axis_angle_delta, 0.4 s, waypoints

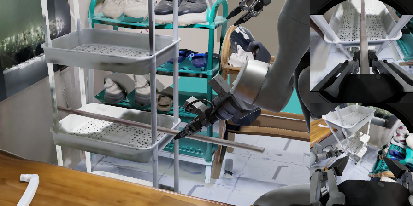R 292 -450 361, 74 30 -60, 38 -92 1, 98. L 399 -161 51, 74 -16 -66, -21 -98 0, 20. Camera 72 1229 736, 26 -89 -37, -96 -28 0

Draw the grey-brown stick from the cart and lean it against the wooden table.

left position: -0.1 0.1 0.6; rotation: -0.99 -0.07 0.15 1.0; gripper: 0.0
